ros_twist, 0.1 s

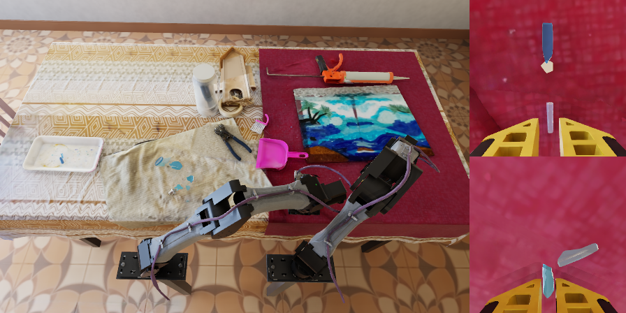R 284 -501 18, 0 0 -100, -85 -53 0, 6. L 200 -237 31, 30 -3 -95, -5 -100 2, 11. Camera -148 -16 955, 50 0 -87, 1 -100 1

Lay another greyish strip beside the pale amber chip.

right_twist: {linear: {x: -0.024, y: 0.119, z: 0.122}, angular: {x: -0.17, y: -0.10, z: 0.67}}
right_gripper: {position: 0.000}
left_twist: {linear: {x: 0.097, y: 0.077, z: 0.167}, angular: {x: -0.24, y: -0.14, z: 0.00}}
left_gripper: {position: 0.010}
